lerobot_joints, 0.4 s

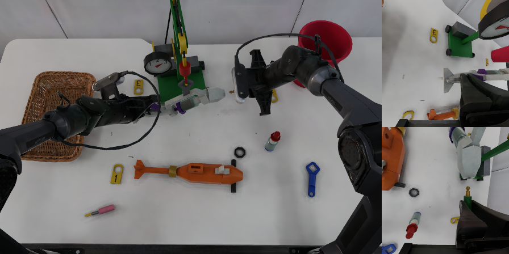R joints 10 111 -79 23 43 -105, 431 -165 151, 27 35 -90, 94 12 33, 15. L joints -21 105 -53 -68 12 29, 390 110 133, 49 -39 -78, 12 -86 50, 6. Camera -8 -24 853, 43 1 -90, -1 -100 -2
{"right_j1.pos": 10.1, "right_j2.pos": 111.0, "right_j3.pos": -78.7, "right_j4.pos": 23.2, "right_j5.pos": 42.6, "right_j6.pos": -105.3, "right_grip.pos": 15, "left_j1.pos": -21.2, "left_j2.pos": 104.9, "left_j3.pos": -53.3, "left_j4.pos": -68.0, "left_j5.pos": 11.6, "left_j6.pos": 28.9, "left_grip.pos": 6}

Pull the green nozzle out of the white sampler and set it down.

{"right_j1.pos": 5.5, "right_j2.pos": 126.9, "right_j3.pos": -90.5, "right_j4.pos": 17.9, "right_j5.pos": 47.6, "right_j6.pos": -87.6, "right_grip.pos": 0, "left_j1.pos": -21.2, "left_j2.pos": 104.9, "left_j3.pos": -53.3, "left_j4.pos": -68.0, "left_j5.pos": 11.6, "left_j6.pos": 28.9, "left_grip.pos": 0}
